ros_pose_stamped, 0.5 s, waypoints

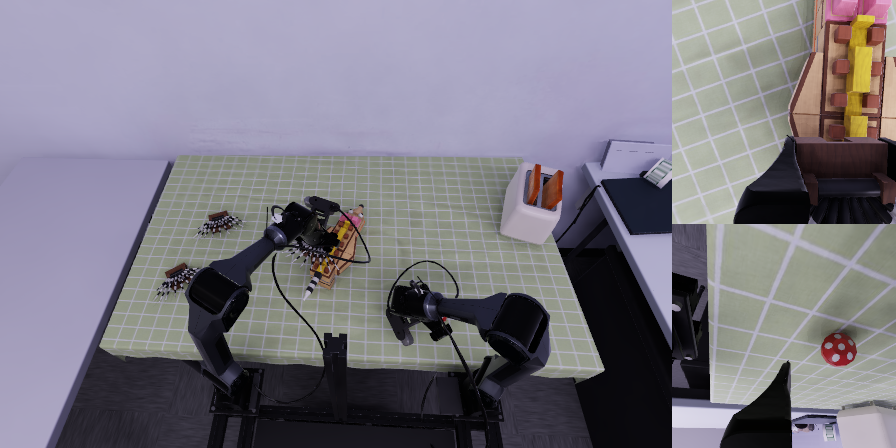R 181 -218 53, 21 -51 -83, 93 38 0, 90. L 361 102 128, 30 -13 -94, -38 -92 1, 63. Camera -195 18 1016, 57 4 -82, 3 -100 -2
right_pose: {position: {x: 0.1813, y: -0.2179, z: 0.0533}, orientation: {x: 0.535, y: 0.793, z: -0.161, w: 0.241}}
right_gripper: {position: 0.0904}
left_pose: {position: {x: 0.3610, y: 0.1018, z: 0.1279}, orientation: {x: 0.967, y: -0.191, z: 0.163, w: 0.037}}
left_gripper: {position: 0.0627}

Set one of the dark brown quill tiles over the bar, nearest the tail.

right_pose: {position: {x: 0.1811, y: -0.2179, z: 0.0535}, orientation: {x: 0.535, y: 0.793, z: -0.161, w: 0.241}}
right_gripper: {position: 0.0908}
left_pose: {position: {x: 0.3388, y: 0.0876, z: 0.1216}, orientation: {x: 0.965, y: -0.198, z: 0.167, w: 0.035}}
left_gripper: {position: 0.0219}
